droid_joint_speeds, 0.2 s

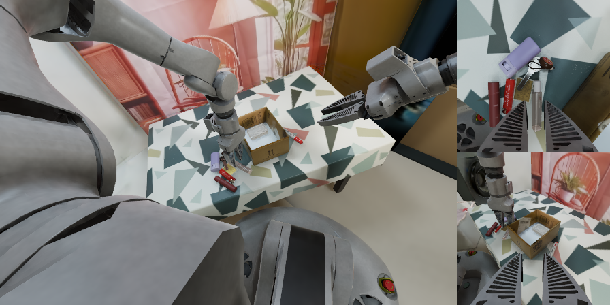R joints -7 -57 -45 -113 38 -41 52, 494 -4 212, 11 76 -64, 99 -14 0, 40. L joints -72 44 160 -116 145 -23 37, 390 282 46, -6 2 -100, 95 -30 -6, 33. Base. Head 25 54. Camera 29 48 643, 51 36 -78, 32 -92 -22

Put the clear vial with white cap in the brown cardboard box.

[0.00, 0.00, 0.00, 0.00, 0.00, 0.00, 0.00, 0.65, -0.04, 0.28, 0.06, -0.34, 0.34, -0.17, -0.30, 0.71, 0.000, 0.000, 0.00, 0.00, 0.00]
